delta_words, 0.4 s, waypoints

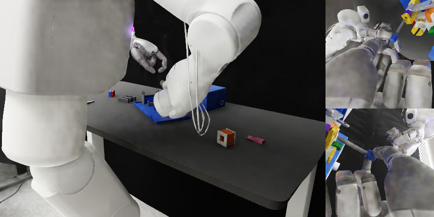R 17 209 986, -54 15 83, -84 -9 -53, 14, tips -38 -88 192, -36 -108 192, -19 -80 97, 0 -82 92, 20 -87 81. L -21 169 1012, 30 78 -55, 87 1 49, 15, tips -40 88 193, -38 109 193, -17 78 100, 1 80 93, 21 82 84. Camera 347, 0 30 95, 100 0 0

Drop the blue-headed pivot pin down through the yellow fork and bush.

R down 5 tipaway 1 close 14t500501500i500500500m500500500l500500500 L right 0 open 1t500501500i500499500r500500500
